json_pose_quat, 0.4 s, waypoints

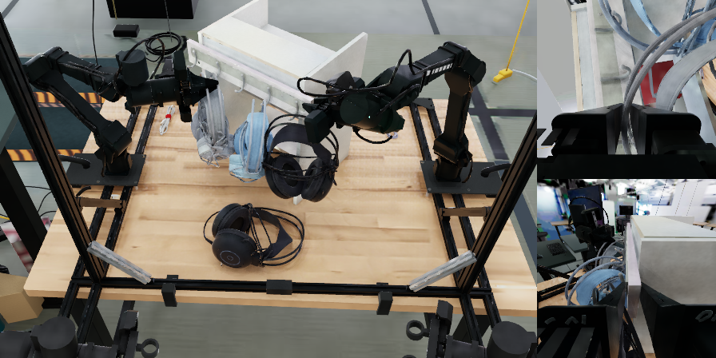R -122 -59 363, 59 76 -26, 79 -61 2, 15. L -17 164 337, 26 -97 -1, 18 6 -98, 6. Camera -1018 0 1042, 70 2 -71, 3 -100 0
{"right": {"position": [-0.122, -0.059, 0.363], "rotation": [0.263, -0.711, -0.356, -0.547], "gripper": 0.015}, "left": {"position": [-0.017, 0.164, 0.337], "rotation": [0.155, -0.026, 0.711, -0.686], "gripper": 0.006}}

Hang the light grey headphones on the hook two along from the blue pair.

{"right": {"rotation": [0.263, -0.713, -0.352, -0.546], "gripper": 0.000}, "left": {"position": [-0.016, 0.163, 0.338], "rotation": [0.154, -0.024, 0.710, -0.687], "gripper": 0.018}}
